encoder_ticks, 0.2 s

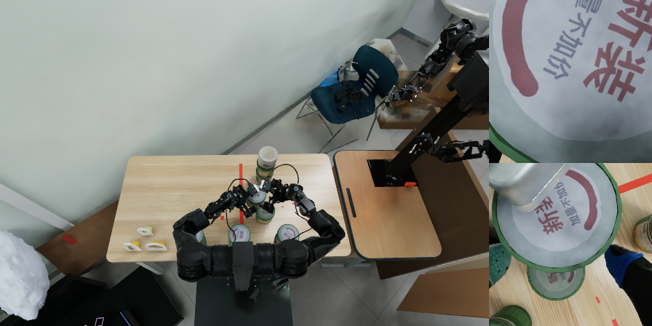R joints 44 53 -55 90 59 38 -44, 325 -106 206, 24 59 -77, 93 -37 0, 81. L joints -44 -18 65 81 -45 -9 53, 326 -52 149, 27 -51 -82, -88 -47 0, 83. Camera -153 18 1322, 51 -3 -86, -3 -100 2
2553,2651,1417,3077,2724,2485,1552,81,1551,1843,2783,2967,1533,1948,2653,83

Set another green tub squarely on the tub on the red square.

2457,2797,1439,3149,2709,2483,1657,66,1567,1923,2827,2964,1567,1996,2670,61
